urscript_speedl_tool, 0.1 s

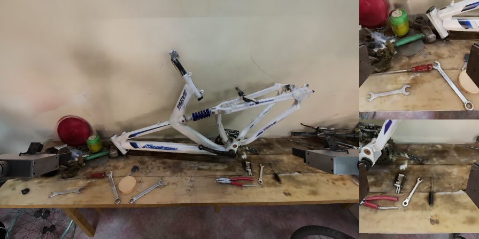R 437 407 366, -1 59 80, 100 -1 1, 78. L -438 418 364, 0 63 78, 100 2 -2, 78. Base. Head 0 35. Camera 715, -1 59 81, 100 1 0

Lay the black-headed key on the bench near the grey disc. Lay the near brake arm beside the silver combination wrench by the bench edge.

speedl(in_tool([-0.002, 0.008, 0.002, -0.07, -0.10, 0.00]), a=5) # right
rq_move(0) # right
speedl(in_tool([-0.024, 0.016, 0.022, 0.01, -0.15, -0.04]), a=5) # left
rq_move(3) # left
set_base([0.000, 0.000, 0.00])
set_head([0.00, 0.00])
